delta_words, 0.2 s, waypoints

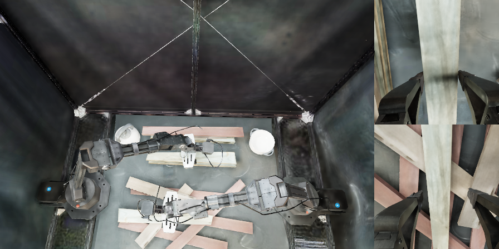R -82 1152 112, -24 97 0, 5 1 100, 62. L 25 1186 366, 26 97 0, -1 0 -100, 47. Camera 1251, 0 91 41, 100 0 0

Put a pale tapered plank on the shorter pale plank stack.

R left 13 up 4 near 7 tipleft 1 open 1 L right 0 tipaway 0 close 12
